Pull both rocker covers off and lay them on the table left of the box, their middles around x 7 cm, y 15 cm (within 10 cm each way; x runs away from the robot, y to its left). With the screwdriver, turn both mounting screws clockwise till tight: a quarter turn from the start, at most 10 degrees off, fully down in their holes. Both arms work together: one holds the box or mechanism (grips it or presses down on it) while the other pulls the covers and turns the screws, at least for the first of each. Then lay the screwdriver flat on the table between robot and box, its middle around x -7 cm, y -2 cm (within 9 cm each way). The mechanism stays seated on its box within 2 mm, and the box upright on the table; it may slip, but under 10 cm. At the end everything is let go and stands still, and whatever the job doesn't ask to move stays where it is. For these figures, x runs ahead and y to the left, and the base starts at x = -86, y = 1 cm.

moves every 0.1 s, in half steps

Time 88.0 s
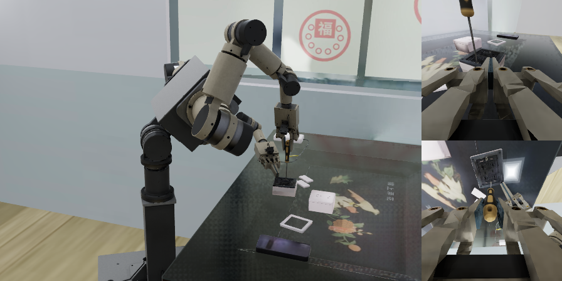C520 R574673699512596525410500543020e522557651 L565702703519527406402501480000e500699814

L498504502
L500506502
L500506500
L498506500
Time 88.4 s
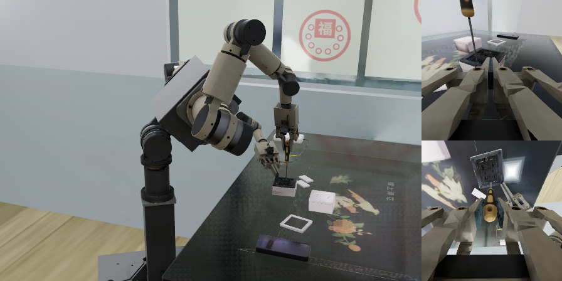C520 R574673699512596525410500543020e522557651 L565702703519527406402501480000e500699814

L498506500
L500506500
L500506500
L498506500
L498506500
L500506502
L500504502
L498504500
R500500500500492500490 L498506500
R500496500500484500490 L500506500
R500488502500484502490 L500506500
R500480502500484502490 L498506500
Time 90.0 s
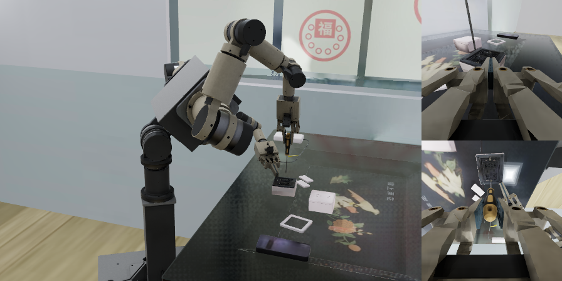C520 R574666699508596526405500530020e521556647 L565701703519528406402500481000e500699814

R500484500
R500486500 L500498500
R502488500 L500496500
R502484500 L499492504
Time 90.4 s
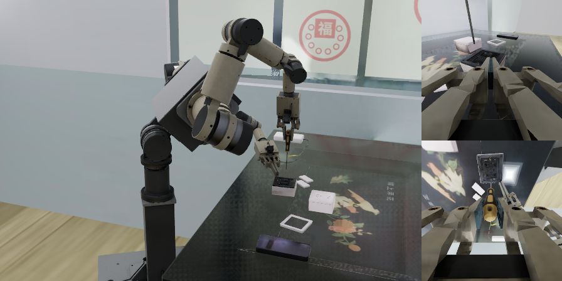C520 R574662699508596526405500530020e520555647 L565700703519528406402500481000e500699814

R500476500 L496488507
R500474498e497496487 L498488510
R502474498e497496487 L498488510
R502474502 L498488510
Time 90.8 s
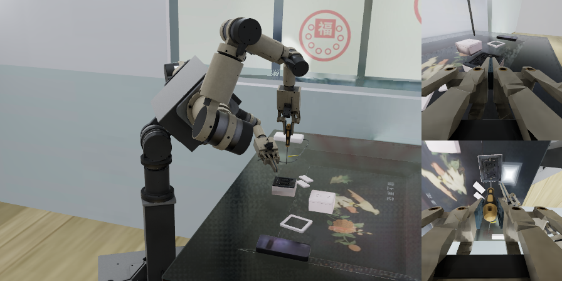C520 R574657699508596526405500530020e518555645 L565698705519528406402500481000e501699815

R502486500 L499494506
hold
hold
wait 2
R496506497501502504490e506502501
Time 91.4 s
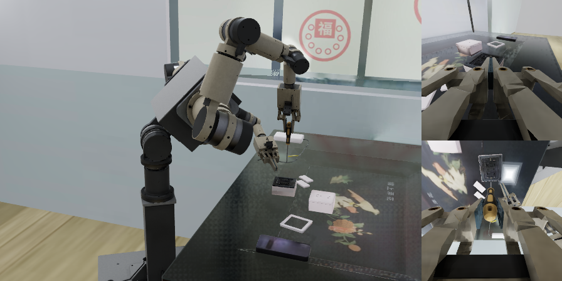C520 R574655699508596526405500530020e518554645 L564697706519528406402500481000e501699815

R488522491501508515490e522504501
R475540484502516529490e545508501
R463552480503526544490e565514501
R452562478501532553490e584524501
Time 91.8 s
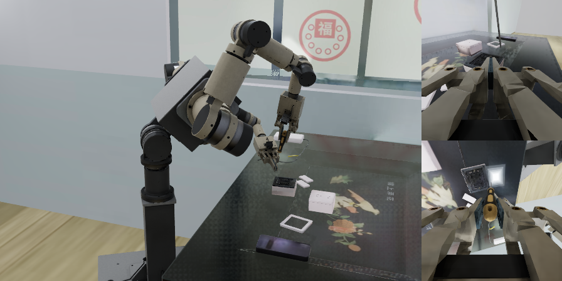C520 R567664695486595528414474545020e529557645 L564697706519528406402500481000e501699815

R442566476501538564490e596534502
R436564476501544572490e608548500
R435558478498550575490e611562499
R439552479496554579490e611576497
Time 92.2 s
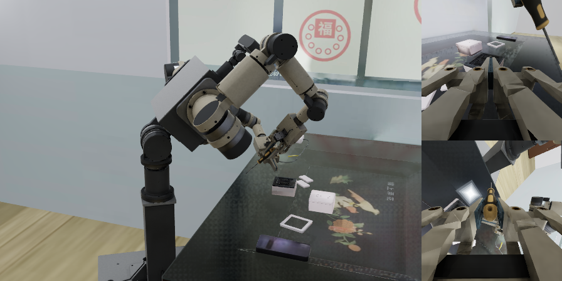C520 R553677691450576541462438568020e552569645 L564697706519528406402500481000e501699815

R447548481493556580490e609592494
R457544483491556580490e602604491
R466546478488558577490e592614489
R479550475485558572490e575618485
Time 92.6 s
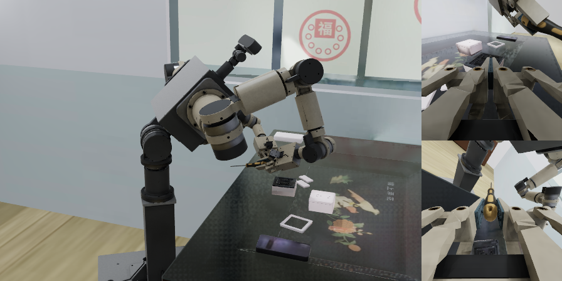C520 R545686687437543564534442574020e573592643 L564697706519528406402500481000e501699815

R488554471482554566490e563622483
R489558465481550561490e547620481
R492560461481546553490e535616481
R495560458480542545490e522604482
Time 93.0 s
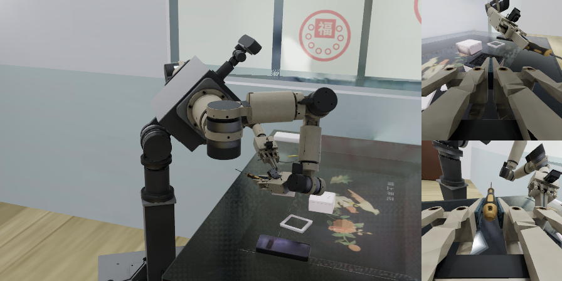C520 R543698680450528582579477557020e583617639 L564697706519528406402500481000e501699815

R492552460482534537490e512590482
R489544463484526529490e505572485
R492532472488520520490e502552488
R495520483494510511490e500530492
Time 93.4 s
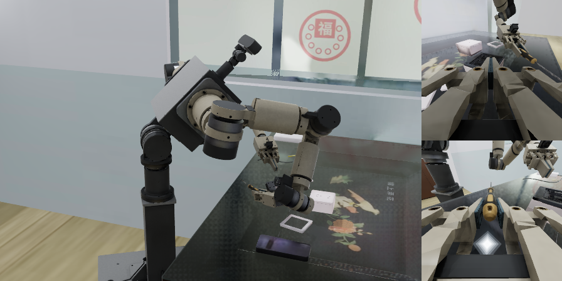C520 R542707673460528587591498542020e585631636 L564697706519528406402500481000e501699815

R497508493497504505490e501512496
hold
hold
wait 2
R502512500 L500494498500500500540
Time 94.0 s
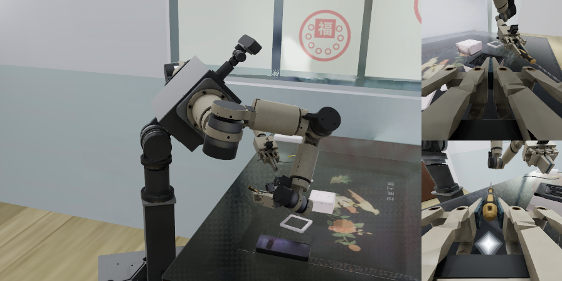C520 R542708672461528588591500541020e585632636 L565697706519528406402500481004e501699815

R502522500500498498490 L500490498500500500540
R500518500 L500488500498500500540
R500512500 L500488500498500500523
R500506500500502500522 L500488500500500500509
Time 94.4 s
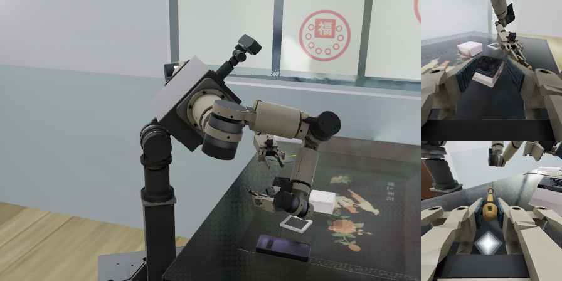C520 R542711672461529587591500541021e584635636 L565694706519527406402500480048e501699815

R498502500500502500522 L500488500
R498490500500500500518 L500490498
R500480500 L500492498
R502480500 L498492500
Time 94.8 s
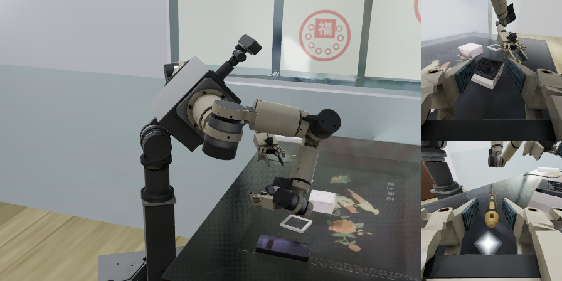C520 R542709672461529587591500541040e585633636 L565692706519528406402500480049e502698814

R500486500 L498494500
R501488496
R503486495
R503486495e498492510 L500498500
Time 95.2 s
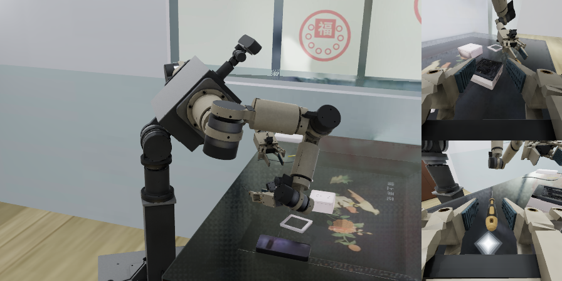C520 R542706672461529587591500541040e585630636 L565692706519528406402500480049e502698814

R501488496e498494510 L500496500
R501492496
R503490496
R501490496
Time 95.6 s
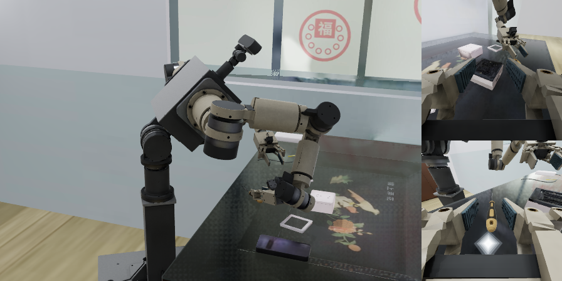C520 R543703671461529587591500541040e584629636 L565692706519528406402500480049e502698814

R501492496 L500498500
R503494496
R503494496
R500494498 L500498500
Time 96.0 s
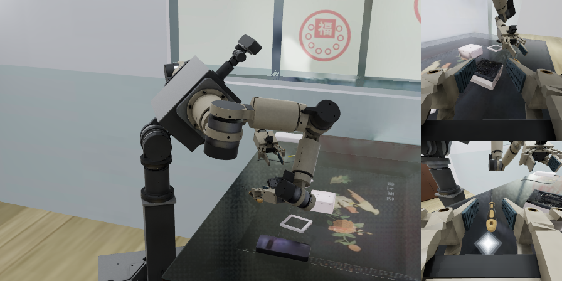C520 R543702670461529587591500541040e585628636 L565691706519528406402500480049e502698814

R500494498
R500496498
R500496498
R500496498
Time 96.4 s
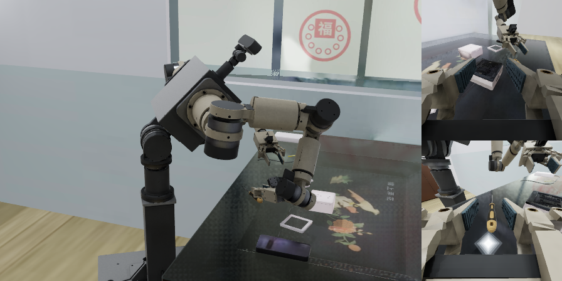C520 R543701670461529587591500541040e585627636 L565691706519528406402500480049e502698814

R500496498 L500498498
R500496498
R502496498
R502496498
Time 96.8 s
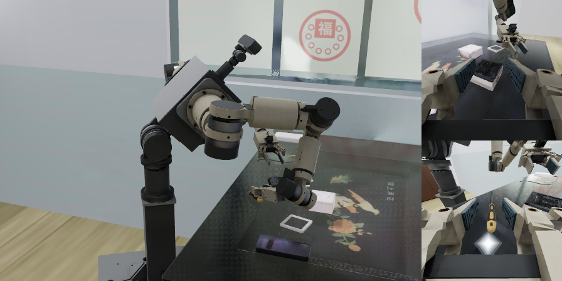C520 R544700669461529587591500541040e585626636 L565691706519527406402500480049e502698814

R500496498e498502510
R500496498e498502510
R498496498 L500498500
hold
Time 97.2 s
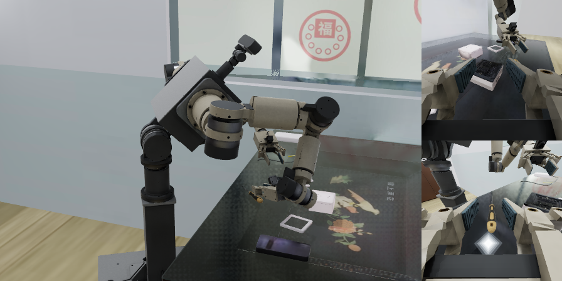C520 R544699669461529587591500541040e584626637 L565691706519528406402500480049e502698814

hold
hold
hold
hold
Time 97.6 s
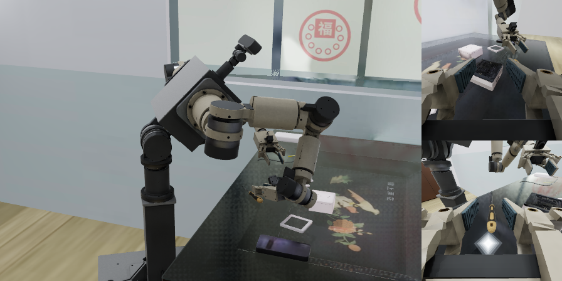C520 R544699669461529587591500541040e584626637 L565691706519528406402500480049e502698814

hold
hold
hold
hold
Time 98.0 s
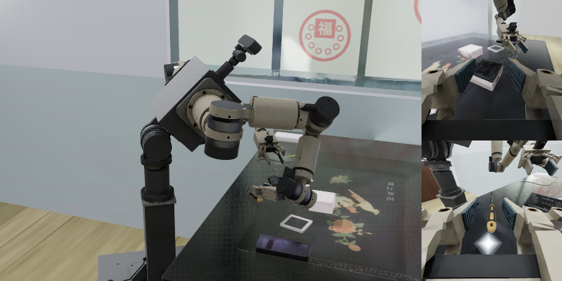C520 R544699669461529587591500541040e584626637 L565691706519528406402500480049e503698814

hold
hold
hold
hold
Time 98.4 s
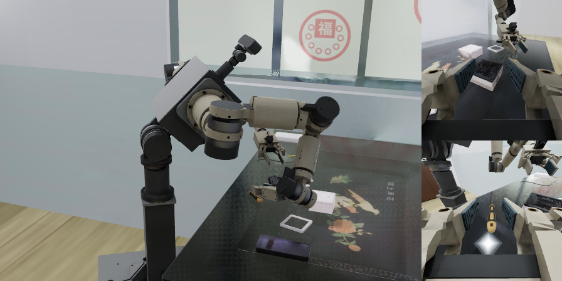C520 R544699669461529587591500541040e584626637 L565691706519528406402500480049e503698814

done
